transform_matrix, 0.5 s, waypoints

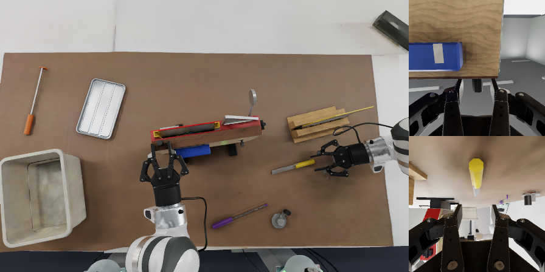R 456 -427 69, -21 85 -48, -97 -24 0, 47. L 505 125 264, 99 15 1, -15 99 1, 44. Camera 451 16 885, 13 -3 -99, -1 -100 3
right matrix: 0.116 -0.971 -0.210 0.456 -0.466 -0.240 0.852 -0.427 -0.877 -0.001 -0.480 0.069; gripper: 0.047
left matrix: 0.007 -0.152 0.988 0.505 0.013 0.988 0.152 0.125 -1.000 0.012 0.008 0.264; gripper: 0.044

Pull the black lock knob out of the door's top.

right matrix: 0.116 -0.971 -0.210 0.456 -0.465 -0.240 0.852 -0.427 -0.877 -0.001 -0.480 0.069; gripper: 0.048
left matrix: 0.004 -0.147 0.989 0.507 0.007 0.989 0.147 0.126 -1.000 0.006 0.005 0.264; gripper: 0.000
